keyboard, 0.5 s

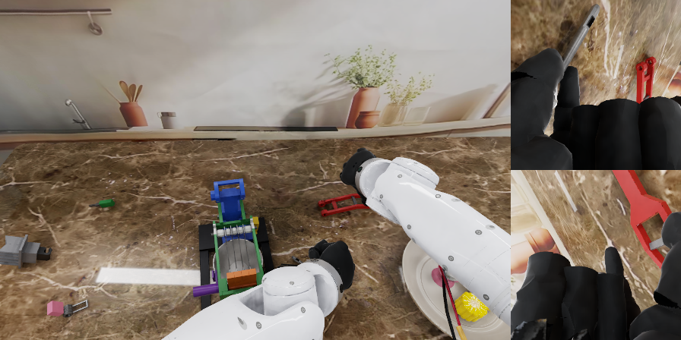R 275 550 458, 26 97 3, 9 1 -100, 50, tips -10 -115 205, 5 -178 198, -25 -133 94, -8 -135 88, 8 -125 80. L 134 611 268, -12 99 12, 67 -1 74, 5, tips 3 143 193, 7 149 182, -23 131 94, -13 128 84, 4 124 76. Camera 625, 0 73 69, 100 0 0

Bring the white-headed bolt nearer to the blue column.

R> z2 L> d1 f5 x5
